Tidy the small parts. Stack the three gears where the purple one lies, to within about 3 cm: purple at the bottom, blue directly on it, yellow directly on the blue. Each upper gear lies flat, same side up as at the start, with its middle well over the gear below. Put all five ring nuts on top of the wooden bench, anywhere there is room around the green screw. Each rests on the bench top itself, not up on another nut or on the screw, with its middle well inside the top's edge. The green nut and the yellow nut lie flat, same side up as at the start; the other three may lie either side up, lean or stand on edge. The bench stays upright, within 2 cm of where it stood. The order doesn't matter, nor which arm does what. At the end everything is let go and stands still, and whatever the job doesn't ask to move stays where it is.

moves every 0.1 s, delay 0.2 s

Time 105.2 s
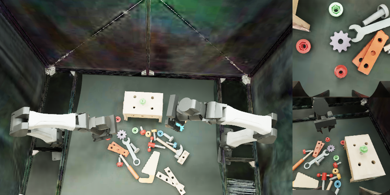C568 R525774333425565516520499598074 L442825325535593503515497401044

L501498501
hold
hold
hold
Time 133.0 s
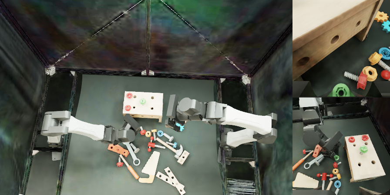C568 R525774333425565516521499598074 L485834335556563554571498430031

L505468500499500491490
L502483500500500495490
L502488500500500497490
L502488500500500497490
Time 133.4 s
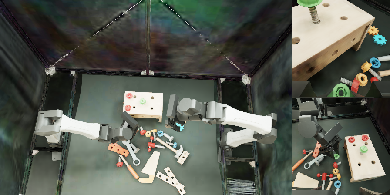C568 R525774333425565516521499598074 L487826335561558554571492430031

L502488500500500497490
L502488500500500497490
L502489500
L501493500
L501497500
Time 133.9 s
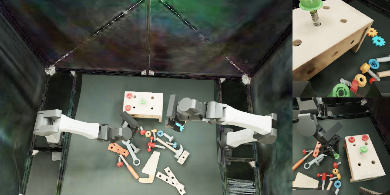C568 R525774333425565516521499598074 L487824335562557554570490430031

hold
hold
L500488501501503501490
L500476501501505502490
L503458505501510501490
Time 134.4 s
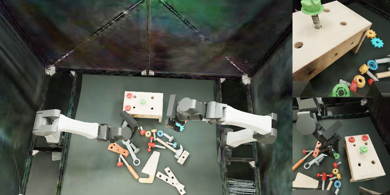C568 R525774333425565516521499598074 L486823335561557554571491430031

L509443507501515499490
L509439516501520500490
L508442523501523502490
L507457529502524504490
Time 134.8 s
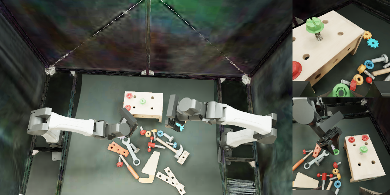C568 R525774333425565516521499598074 L486809338565558549563493423031

L508470528502523505490
L507485518501519504490
L509496515501517504490
L509506514501515504490
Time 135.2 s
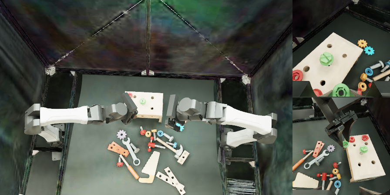C568 R525774333425565516521499598074 L486796349570560539551497414031

L508511518501513505490
L508513514500510505490
L508516510500508504490
L508516507499507503490
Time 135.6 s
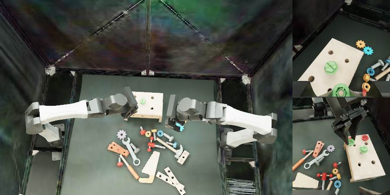C568 R525774333425565516521499598074 L487795353572561533542499409031

L507517508499505502490
L507517508499504502490
L505520506499503503490
L504524504499503504490
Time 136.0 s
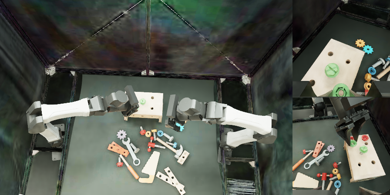C568 R525774333425565516521499598074 L488795355574560530538499408031

L503526504499502504490
L501529503498502504490
L499529503498502505490
L498528503498502506490
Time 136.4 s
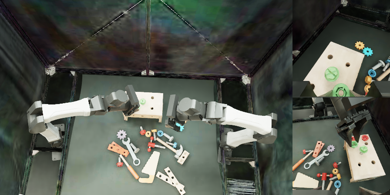C568 R525774333425565516521499598074 L490796355576558530537499407031

L499525503498501506490
L499524503498501505490
L499524503498501505490
L499523503498501505490
L498521503498501505519
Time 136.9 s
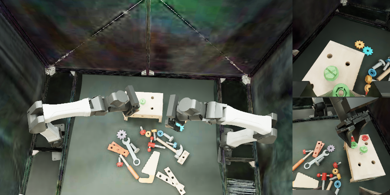C568 R525774333425565516521499598074 L490797355575559529537499407031

L499513501499501503519
L500504500500501501518
hold
hold
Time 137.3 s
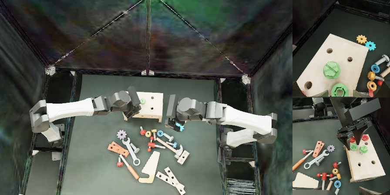C568 R525774333425565516521499598074 L489803356572563528536499407051

hold
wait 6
R505509500500498500484 L499491500500500497500
R510518501500496500484 L498483500501500496500
R518531500501492498500 L497474499502500494500
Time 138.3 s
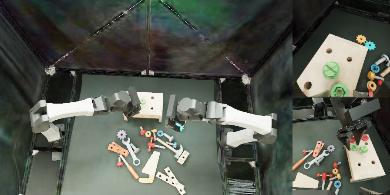C568 R525774333425564516521499598063 L489803356573563528536499407048

R523537500501489496506 L495465499502500491500
R518529498501489496500 L494463499503500491500
R517529497501486496500 L489461497502500493500
R518532497501484497500 L485463496501500495500
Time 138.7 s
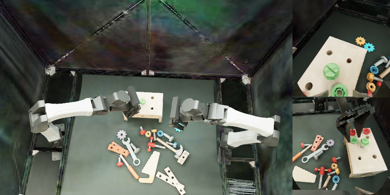C568 R531785334427567512515498599058 L489798355575559528536499407048

R521534497501483496500 L484465495501500497500
R521535496501482495500 L478462493501500497500
R520534496502480496500 L470459490500500498500
R520532496502481496500 L469458489500500498500
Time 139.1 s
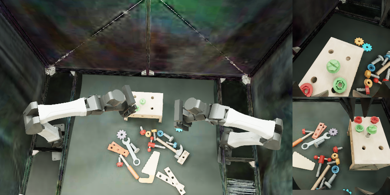C568 R538797334430571503501498600058 L481794353573563527536499407048

R519532497503481497500 L468461489500501498500
R519532497503481497500 L466468488500501499500
R520534497503481497500 L461475487499501501500
R513523497503485498500 L474478491
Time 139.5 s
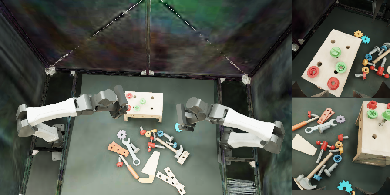C568 R544806335434575494488497599058 L471789350569567526535499406048

R511522498503487499500 L473483491499501500500
R512525499503488499500 L467489489499502503500
R516532500503487498500 L458490487498502505500
R511523499502490499500 L471488491
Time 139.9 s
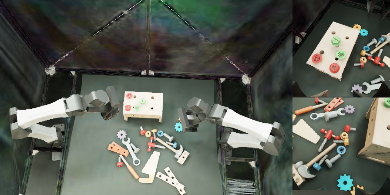C568 R549814335437577489476495597058 L461787346565572524534499406048

R504519500502491500500 L470490490499501501500
R500518502502492500500 L465496488498501504500
R502524502501493498500 L456497486498501506500
R504521500499494497500 L470495490
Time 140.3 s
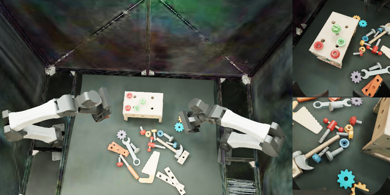C568 R551820336439578486469492595058 L450785343561576521533499406048

R503514498499496498500 L472495491499501501500
R502507498499497500500 L472499491499501502500
R502506497 L469500490499501503500
R502506497 L473497491499501502500
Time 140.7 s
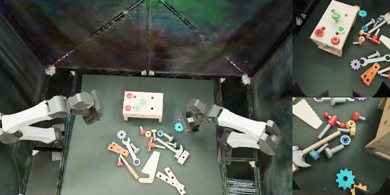C568 R551824337441579485466492594058 L440785340558579519533499405048

R502505497 L481497494
R502504498 L484498494
R501503498 L485499495
R501502499 L484499494
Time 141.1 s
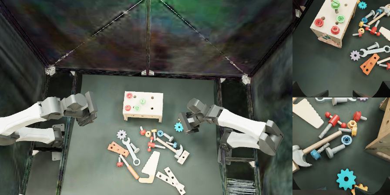C568 R551825336441579483464493593058 L435784338556581518532500405048

L485499495
L486499495
L486500495
L486500495
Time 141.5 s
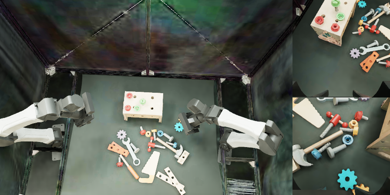C568 R552825336441579483464493593058 L431784337556581518532499405048

L488500496
L491500497
L493500498
L493500498
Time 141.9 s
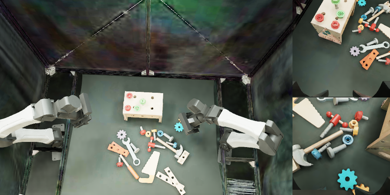C568 R552825336441579483464493593058 L429784336557580518532499405048

L493500498
L495499498
L498499499
hold
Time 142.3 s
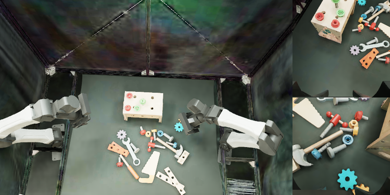C568 R552825336441579483464493593058 L428784336557580518532499405048

hold
hold
R493505504500500500516
R487510508501500500516
R485517509500500499507
